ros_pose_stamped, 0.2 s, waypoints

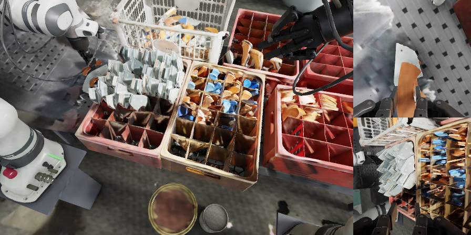R 353 -171 391, 0 71 -71, 0 -71 -71, 32. L 438 506 73, -1 0 -100, -47 -88 0, 30. Camera -98 -78 718, 51 16 -85, 30 -95 0
right_pose: {position: {x: 0.3531, y: -0.1712, z: 0.3913}, orientation: {x: -0.924, y: 0.000, z: -0.001, w: 0.382}}
right_gripper: {position: 0.0319}
left_pose: {position: {x: 0.4384, y: 0.5062, z: 0.0732}, orientation: {x: 0.970, y: -0.242, z: -0.002, w: 0.001}}
left_gripper: {position: 0.0300}

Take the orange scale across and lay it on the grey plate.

right_pose: {position: {x: 0.3530, y: -0.1712, z: 0.3913}, orientation: {x: -0.924, y: 0.001, z: -0.001, w: 0.382}}
left_pose: {position: {x: 0.4399, y: 0.5065, z: 0.0560}, orientation: {x: 0.970, y: -0.242, z: -0.001, w: 0.003}}
left_gripper: {position: 0.0004}
